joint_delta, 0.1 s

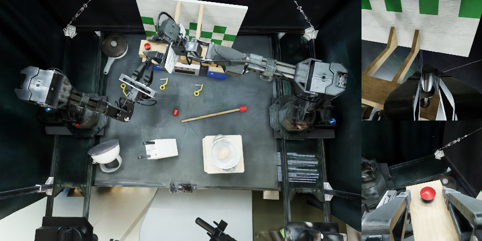R joints -15 12 -13 -8 19 10, 163 139 354, 27 91 -33, 95 -30 -3, 40. L joints -9 3 58 -69 -92 -152, 156 153 236, 87 -45 19, 46 89 -1, 14. Camera -200 22 1029, 18 1 -98, 2 -100 -1

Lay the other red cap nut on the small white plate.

R498503494506503494501 L500500500500500500486
